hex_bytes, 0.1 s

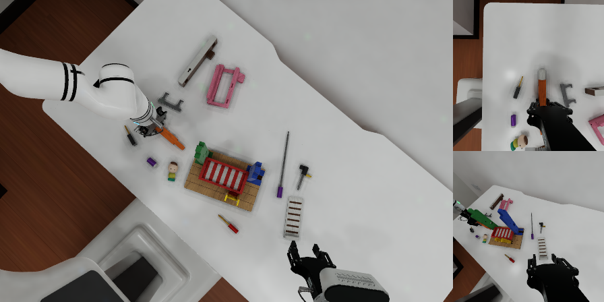R 174 679 -131, -5 87 49, 98 14 -16, 48. L -195 827 176, -2 100 1, 64 1 77, 25. Camera 843, 0 99 13, 100 0 0

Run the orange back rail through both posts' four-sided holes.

8008008008008008003AE800800800800800800FFF
